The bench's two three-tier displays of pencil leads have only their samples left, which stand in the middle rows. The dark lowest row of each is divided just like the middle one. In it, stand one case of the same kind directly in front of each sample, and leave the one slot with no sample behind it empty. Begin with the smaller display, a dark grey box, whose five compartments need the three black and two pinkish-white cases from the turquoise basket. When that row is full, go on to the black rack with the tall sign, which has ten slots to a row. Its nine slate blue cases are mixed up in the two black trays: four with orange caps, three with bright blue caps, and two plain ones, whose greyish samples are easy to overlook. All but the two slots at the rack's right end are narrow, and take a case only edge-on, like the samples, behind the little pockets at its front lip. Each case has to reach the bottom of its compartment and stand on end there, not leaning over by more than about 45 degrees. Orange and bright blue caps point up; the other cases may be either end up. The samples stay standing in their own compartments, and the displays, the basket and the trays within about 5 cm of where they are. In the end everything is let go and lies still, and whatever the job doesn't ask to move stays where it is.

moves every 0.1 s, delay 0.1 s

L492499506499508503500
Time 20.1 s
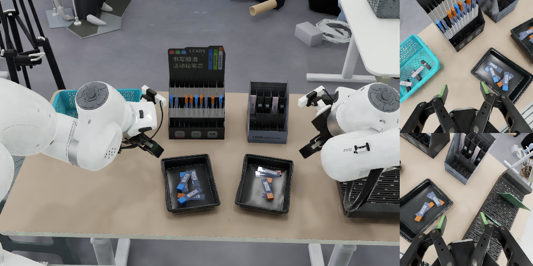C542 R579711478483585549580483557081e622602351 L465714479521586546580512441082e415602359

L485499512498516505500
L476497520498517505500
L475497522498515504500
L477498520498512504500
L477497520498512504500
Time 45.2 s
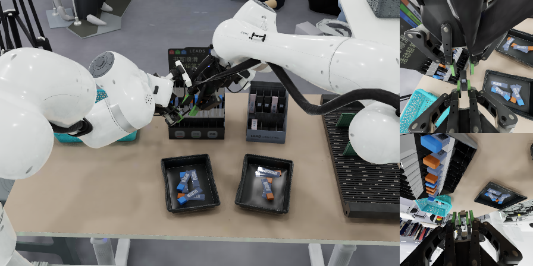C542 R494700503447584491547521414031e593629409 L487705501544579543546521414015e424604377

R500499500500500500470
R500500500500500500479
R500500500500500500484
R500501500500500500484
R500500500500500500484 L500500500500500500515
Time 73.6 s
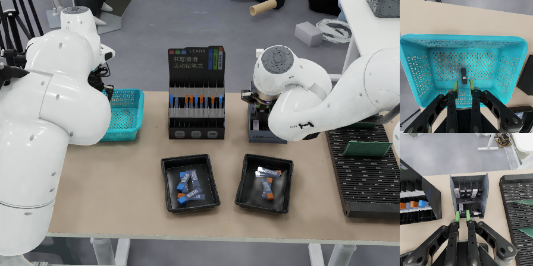C542 R548706516504581558600500494015e602611386 L420724526500600501599500512030e435623410

hold
hold
hold
R500504499 L501509500
R499509499 L500518500
R499514500 L500524501
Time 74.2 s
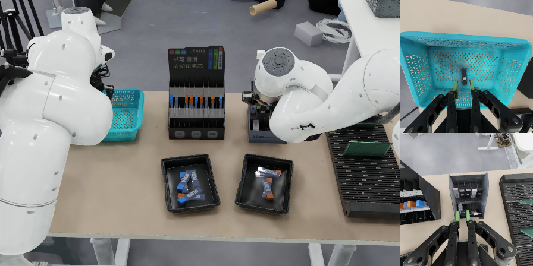C542 R549707516504581558600500494015e602611386 L420727526499600500599501515030e436624412

R499517502 L501523501
R500517501 L501517501
R500517500 L500514501
R500516500 L500509501
R500516501 L501506501
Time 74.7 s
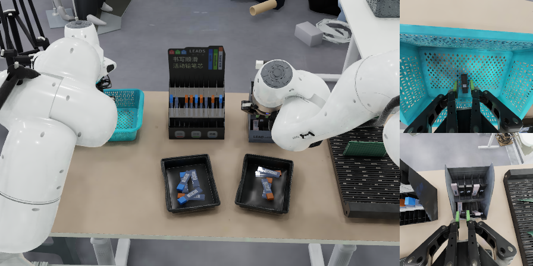C542 R549715516504581558600500494015e600613389 L420736526499600500599501515030e437627415

R500516500 L501503501
R500520499 L501503501
R500521499 L500502500500500499470
R500522498 L501501500500500499470
R500522497498501499514 L500501500500500500474
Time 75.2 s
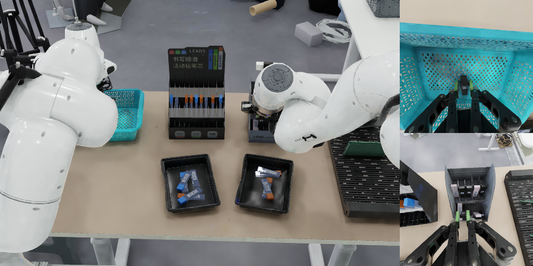C542 R549716517503580560600501494015e599613390 L420737526500600500599500515022e437627415

R500522496498501499510 L501500500500500500484
R500522496498500499510 L500500500500500500485
R498504502 L500499500499500500485
R501482497 L500489499499498499485
R500480488 L501479499499497499490
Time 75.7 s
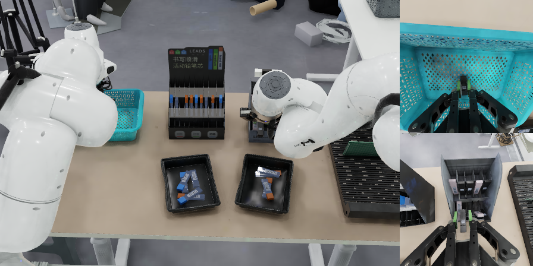C542 R549721516504581559600500494025e598614391 L420737526500600500599500515015e436627415

R498471482495504504500 L505467498499490496490
R500466482490508508500 L508463496499484494490
R487466485487509510507 L513464494499482492490
R475472487487509511507 L515467493499482492490
R464485494487509510505 L521476491498484493490
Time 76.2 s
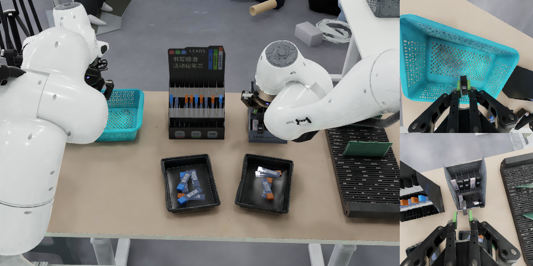C542 R546705508500588548598510481030e604609383 L424720525510599500592491538015e433622410

R464492499488508509500 L524483489499485494490
R472497503492506507500 L521491491499489495490
R471497501492507508500 L522493490500488495490
R470494500490509509500 L526494489499485494490
R475495501492505507500 L523496490500489495490
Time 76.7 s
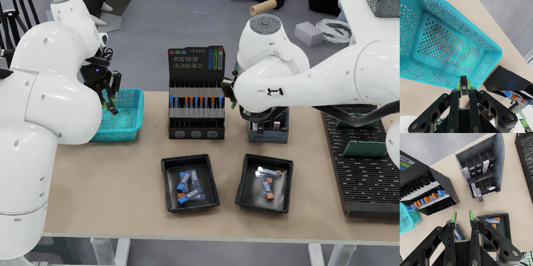C542 R530701506492594532591520464033e599613387 L436713520521598502578482560015e432617404

R475496502492506507500 L522497490500489495490
R475497500490509510500 L524497489499485494490
R478496500492506507500 L522497490499490495490
R481496502492505507500 L523497490500489495490
R479497500490508509500 L524496490499484494490
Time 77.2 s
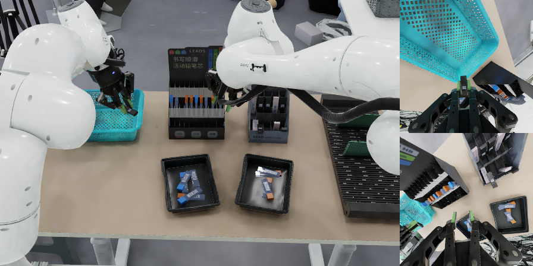C542 R517698506482596519583525450033e594617394 L449711515529596506561477576015e432612397

R482497501492506507500 L523496490500489495490
R483497502492506507500 L522497490500490496490
R480497500490509509500 L523497491499485494490
R485496501492505507500 L523496490500489495490
R487498503493506507500 L521497490500489495490
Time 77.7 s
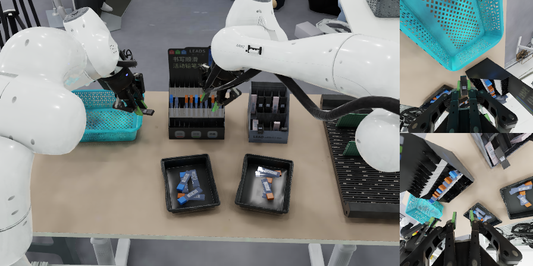C542 R508697505470595507571527435033e592622399 L461709511536593512539473588015e430609390

R482498499490509510500 L520497491499485494490
R480496500488510512500 L530495488499482492490
R482497502487510512500 L528497488499482492490
R484497501488510512500 L521497491499482492490
R486497501488510512500 L521496491499482492490
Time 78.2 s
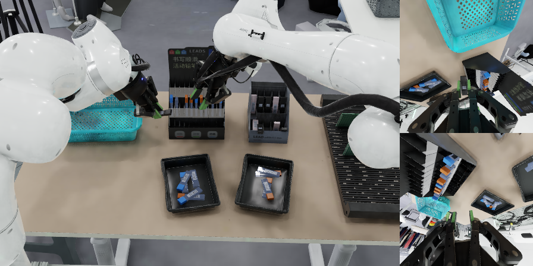C542 R500695504454589495554524419033e592626404 L473707506542588522509472596015e426606384

R492498501493506507500 L520497492500482492490
R497499501498502502500 L516498493500484493490
L510499495500489496490
L508499496499491496490
R500501502 L507498498499490496490
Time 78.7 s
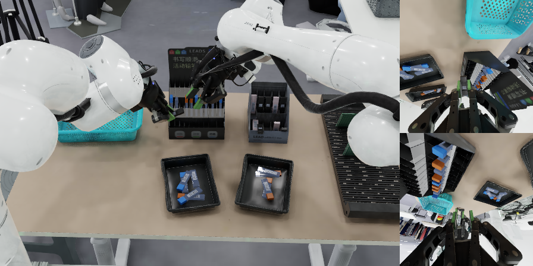C542 R497694504447584491546521414033e592627406 L482706503544583533480474594015e424605380

R501501502 L508499496500490496490
L507500496500492497490
L505500497499492496490
L505499498499490495490
L507498497500489495490
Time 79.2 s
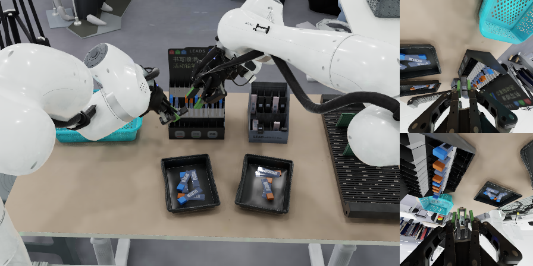C542 R497695505447584492546521414033e592627406 L485705502544581539462477590015e424604379

L506500497500492497490
L502500498500497499490
hold
hold
hold
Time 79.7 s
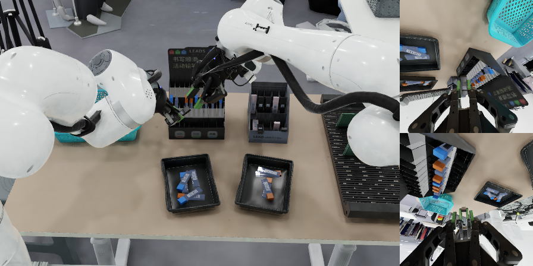C542 R497695505447584492546521414033e592628406 L487705501543579543454478586015e424604378

hold
R495506499
R491512497
R489516497
R491513498
R496506499500500500467
R498501499500500501467
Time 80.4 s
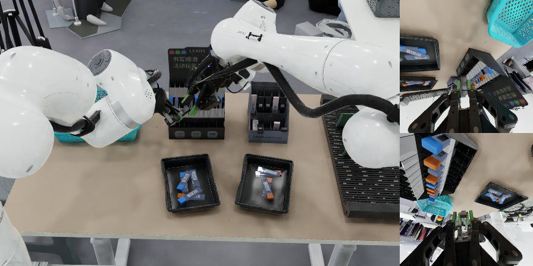C542 R494700504447584492546521414031e591629407 L486705501543579543454478586015e424604378

R500499500500500501471
R500500500500500500479
R500500500500500500484
R500500500500500500484
R500500500500500500484 L501500500500500500515
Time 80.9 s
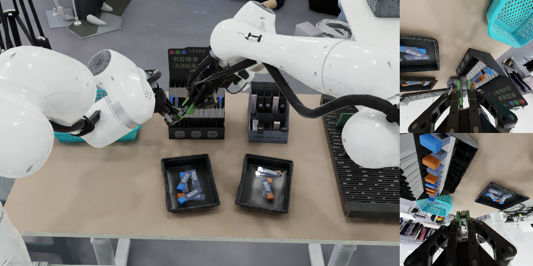C542 R493701504446584492546521414016e590629407 L486705501543579543454478586015e424604378

L500500500500500500515
R501500500 L500499499500500500515
L497497499500500500507
R510500503505496496490 L493488495501505499500
R519501507509491491490 L490481491501511497500
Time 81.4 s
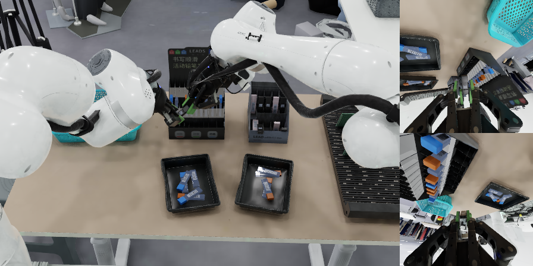C542 R494701504447585492547522415016e591629407 L486704500544579543455478587030e423604377

R528501508511490489490 L503482494501514496500
R530501505511490489490 L518490499502514496500
R532502504512491489490 L531499506503513497500
R531501503512491489490 L528501508502513497500
R531502504512491489490 L522499508502514497500
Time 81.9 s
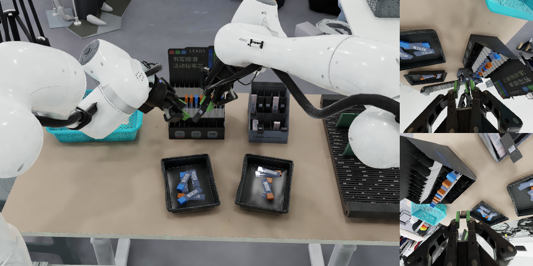C542 R508701508465593503566527430016e592625403 L493699498558575532476477594030e421604377

R532503505511491490490 L521498508502514497500
R532502504512490490490 L520500507502513497500
R532501503512490489490 L519500507502513497500
R532501503512491489490 L517499506502513496500
R532502504511491490490 L515499506502514496500
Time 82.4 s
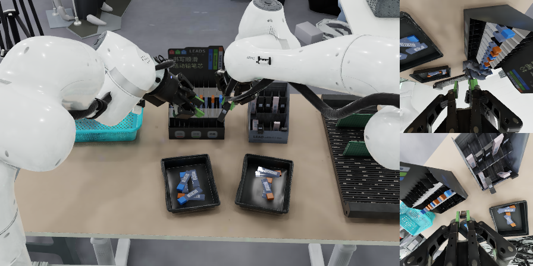C542 R524702510481597518583525450016e596618396 L504698500568571519500475597030e430607383

R532502505512491490490 L513500506502514497500
R531502504512491489490 L512500506502513497500
R528501503512490489490 L508500504519523500500
R527501503512490490490 L503500503535534502500
R525500504512491490490 L499500501539535503500
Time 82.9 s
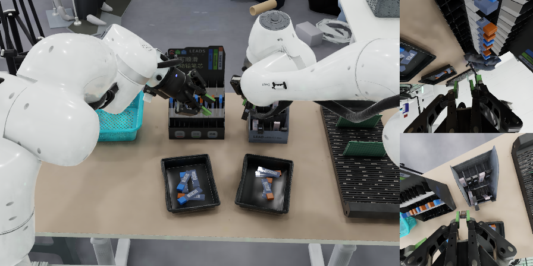C542 R539702513495593536594517471016e600613389 L510698502573568507533456584030e436610389

R514501501507495494490 L498501501524522502500
R512500501507495494490 L498501501525522502500
R516500504509492492490 L500501501536532503500
R520501503511492491490 L500500501538534502500
R513501500507495494490 L498502501524522502500
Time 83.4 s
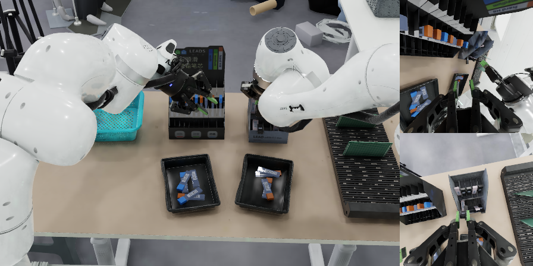C542 R548703515501586551599506487016e603610386 L510698501574567507566427518030e435610389

R509501501505497496490 L498501502508507500500
R508502501504498497490
R509504501504498497490
R506503500502498498490
R504503500
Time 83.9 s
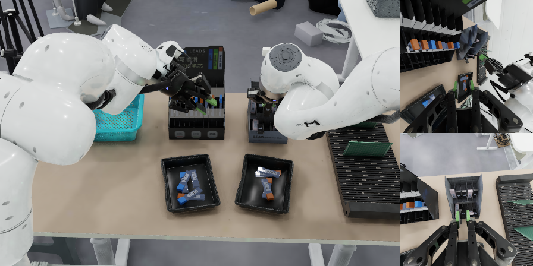C542 R553704515504581558600500494016e604610384 L509698502574567506567426499030e435610389

R505504501
R505506501
R504505501
R502503501
hold
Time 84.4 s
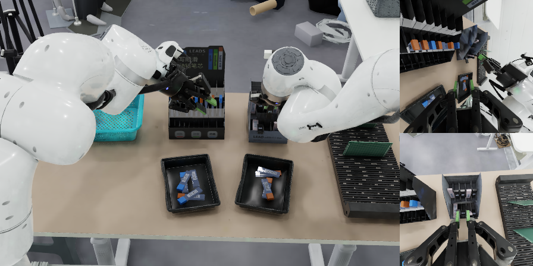C542 R554706515504581558600499494016e604610385 L509698502574567507567426499030e435610389

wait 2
R501504501
R501509502
R500515501
R500517501
R500516500
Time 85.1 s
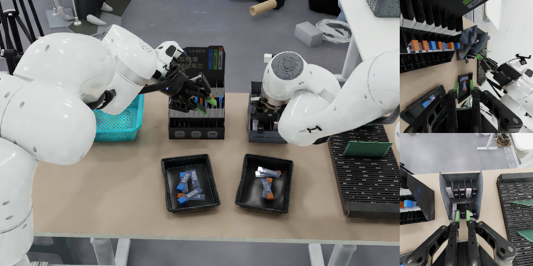C542 R554710516504581558600499494016e603611386 L509698502574567507567426499030e435610389

R500516500
R500516500
R500516500
R500513500
R500510500
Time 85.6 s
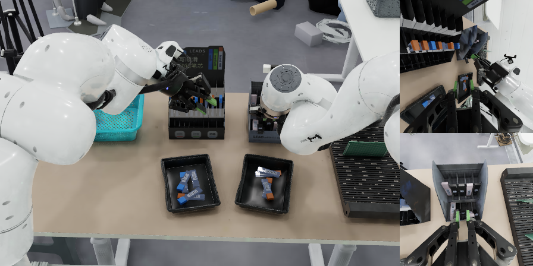C542 R554719516504581558600499494016e601613389 L509698502574567507567426499030e435610389

R500506500
R501504500
R500502500501500500514
R500502500501500500510
R500501500500501500510
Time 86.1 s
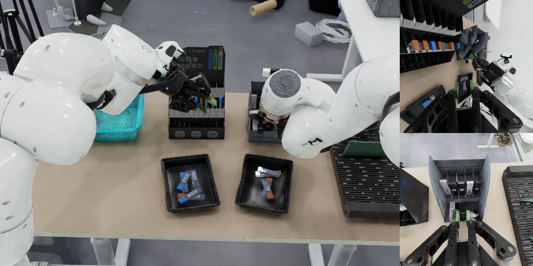C542 R554721516504581559600499494019e600613390 L509698502574567507567426499030e435610389

hold
R500490495
R499481489
R500474485497494498500
R501474485494489497500
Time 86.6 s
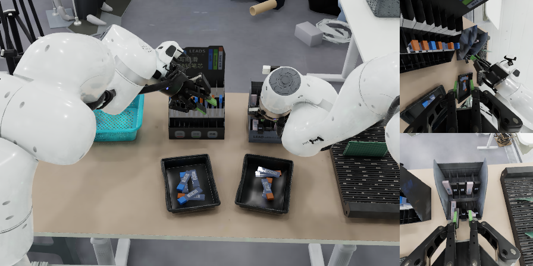C542 R554716514504581559600499495026e602612388 L509698502574567507567426499030e435610389

R501478486492486497500
R500479485491484496500
R498488478491484495500
R499495474491484495500
R499506472491484496500
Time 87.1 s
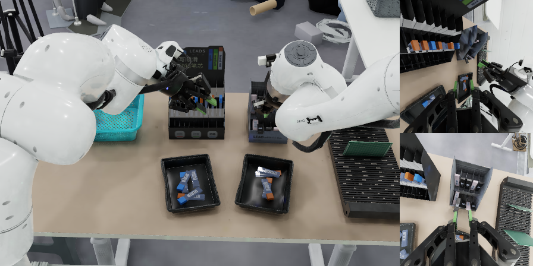C542 R554706505497588548597491523026e608607380 L509698502574567507567426499030e435610389

R500510473491484496500
R501512474491484496500
R499512474491484496500
R500510474491484496500
R500510475492484496500
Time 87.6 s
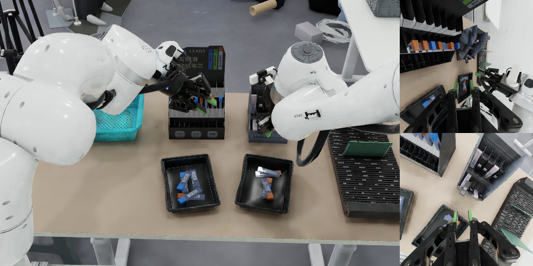C542 R553712492493595532585489552026e610606376 L509698502574567507567426499030e435610389

R500510476492484496500
R500510478492484496500
R500509481491484495500
R499509484492485496500
R499506491495491498500
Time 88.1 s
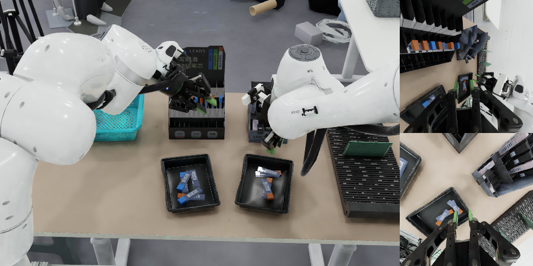C542 R553717481494599516564492576026e610605375 L509698502574567507567426499030e435610389

R499506494495492498500
R500506493495490497500
R499506493494491498500
R499504496497494499500
R500504495496494498500
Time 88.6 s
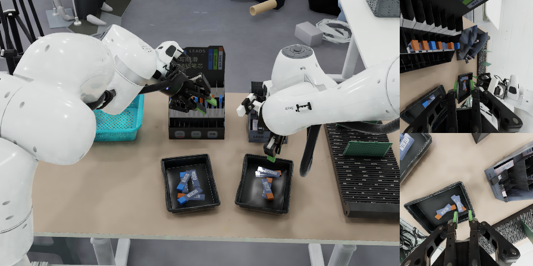C542 R553720477497600507551496586026e609606377 L509698502574567507567426499030e435610389

R499504495496492498500
R499505495495491497500
R499504496496492498500
R500502497497496499500
hold
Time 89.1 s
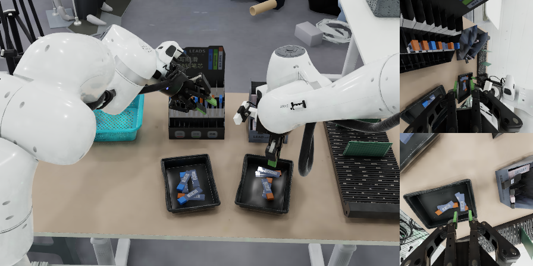C542 R553722475500600501539499592026e607607379 L509698502574567507567426499030e435610389

hold
hold
hold
hold
hold
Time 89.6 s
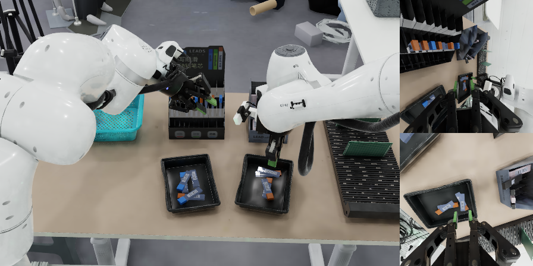C542 R553722475500600500539500592026e607607379 L509698502574567507567426499030e435610389

R502489500500507503500 L508504499503499508500
R504478500500515506500 L515508498507498515500
R510467503500516506500 L520508497508497518500
R514468504500513505500 L515508496507497515500
R512475507500510504500 L506508499505498512500
R515480513499511504500 L510508499506498513500
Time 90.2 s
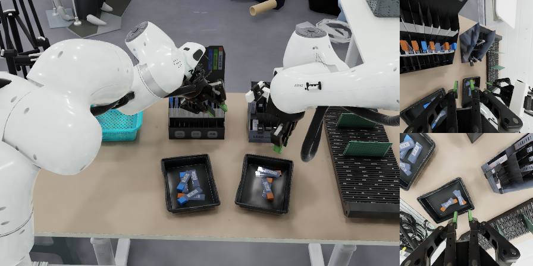C542 R557710477491600501558504581026e612605374 L517702501556581517582444494030e439610386

R519483518499514505500 L513509498506498515500
R517487517500511504500 L512505499505498512500
R517488516500511505500 L512506499506498513500
R516486517500514506500 L510509501508497516500
R522483522500517507500 L523511497511497514500
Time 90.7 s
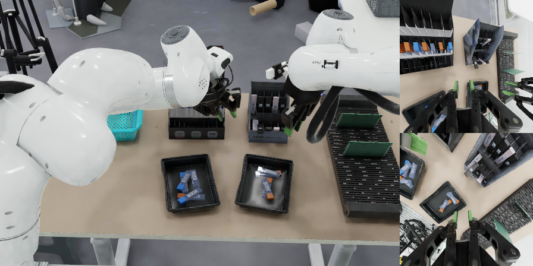C542 R565702485483599503574510566026e615605374 L523706501536589527593465492030e446612384

R520485520499517506500 L528513498513497509500
R514487516499517506500 L523514500515497506500
R515487517500517507500 L522512498515498506500
R515489515500517507500 L521511497515498505500
R513490513500517507500 L518510500515497505500
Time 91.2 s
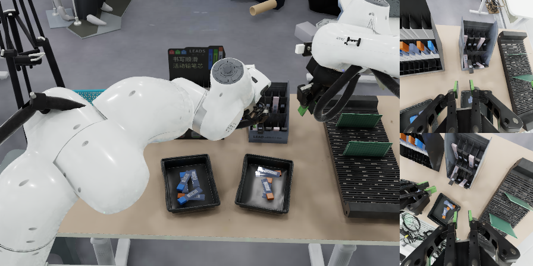C542 R575694495473596509589521540026e617605374 L537712499522584549598481489030e461619378

R511491512500516506500 L515511501516497505495
R510492511500515506500 L513510501515498505495
R506495506500510504500 L506505502510499504500
R505496504500509503500 L503504503508499503500
R505496504500510503500 L502502504508499503500
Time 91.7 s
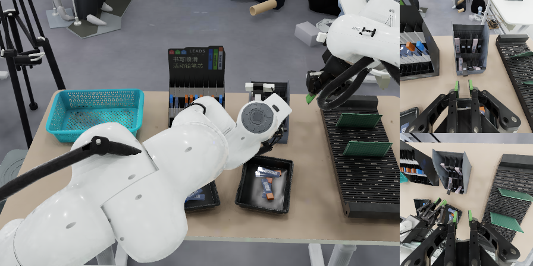C542 R580690501467593516594530517026e619604374 L544718499514573567599491489025e476630368

R506496505500510504500 L505505502509499503500
R504498503500507503500 L504505500507499502500
R503498503500507502500 L502500502507499502500
R503498503500508503500 L501500503508499502500
R504497503500509504500 L504504501509498502500
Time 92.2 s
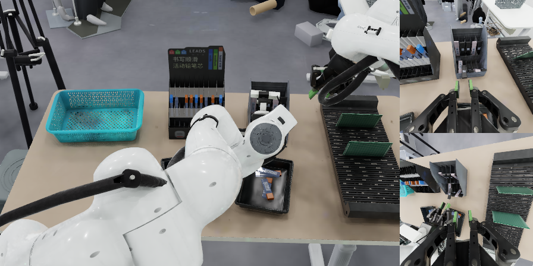C542 R582689503465591521594535503026e619604373 L546721500510564576599497490025e483639362

R505498502500508503500 L504504500508498502500
R503499501501505501500 L501499502504499501500e506511494
L500495501
L498495501
L499498500
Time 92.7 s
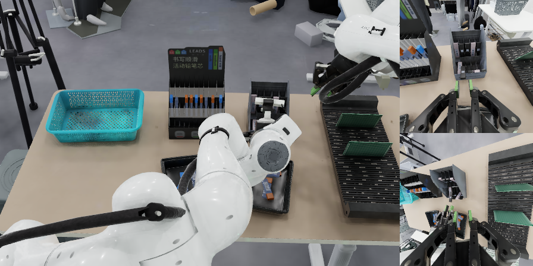C542 R583688504464590525592539495026e620604372 L547722501507558581600500491025e488647357

hold
hold
hold
hold
hold
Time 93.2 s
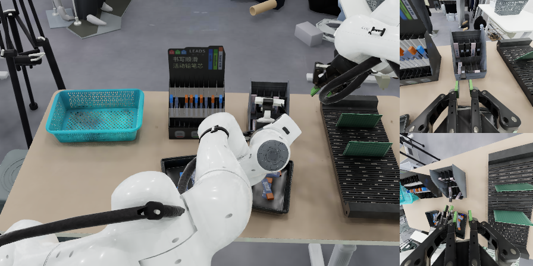C542 R583688504464590525592539495026e620604371 L547722501507558581600500491025e488647358

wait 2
L500503505499500501500
L499507510498500502500
L500509513
L502507512
L503507508
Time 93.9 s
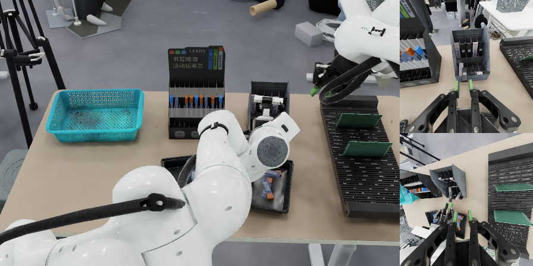C542 R583688504464590525592538495026e620604371 L546724504506559580600501492025e488647361

L503507508
L502505507500501499475
L502502504499501499475
L501501501499500500479
L501502500499500500485
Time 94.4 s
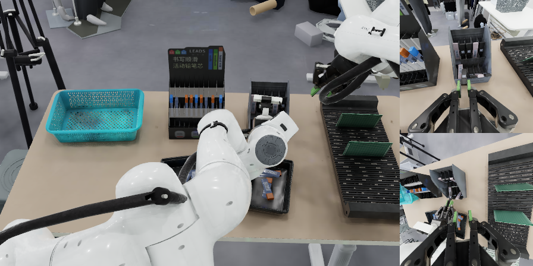C542 R583688504464590525592538495026e620604371 L546726507507559580600501491016e489648364

L501502500500500500485
L501502501500500500485
L501502500
hold
L500496499
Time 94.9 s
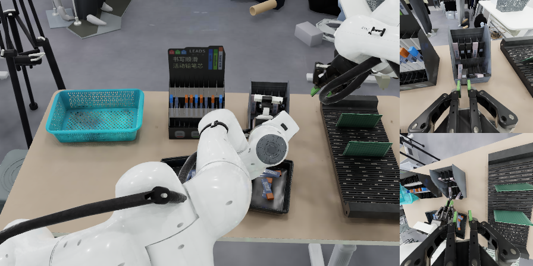C542 R583688504464590525592538495026e620604372 L547726507507559580600501491016e488648364

L500491497
R491504505499499500494 L499483491
R482508509498498500494 L498478486498499500490
R472512516 L495481481
R470513518498499501500 L494484481498499501490
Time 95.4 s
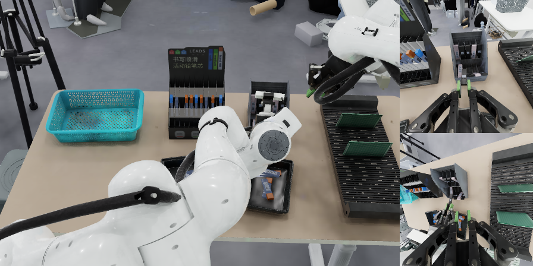C542 R579690506464590523592538495020e618605375 L547720503506561579600500491016e487644361

R476510515 L494489485
R476511515499499501500 L494494484499500500490
R474511516499498500500 L493497484498500500490
R474511514 L492498485
R475512515499499500500 L493497485499499500490
